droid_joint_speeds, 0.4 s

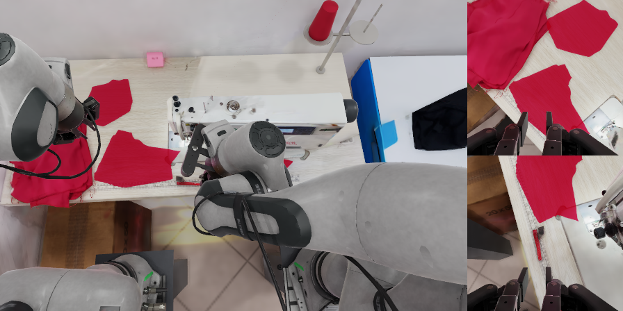R joints 65 -13 -15 -164 36 169 -57, 278 45 161, 9 36 -93, 95 -30 -3, 25. L joints -7 -31 13 -157 15 131 -52, 376 336 256, 9 9 -99, 73 -68 1, 26. Camera 79 2 926, 31 -5 -95, -6 -100 4

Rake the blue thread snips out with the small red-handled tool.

[0.18, 0.47, -0.07, 0.33, 1.83, -0.15, -1.73, 0.70, 0.02, 0.00, -0.02, 0.00, -0.01, -0.01, -0.01, 0.70]
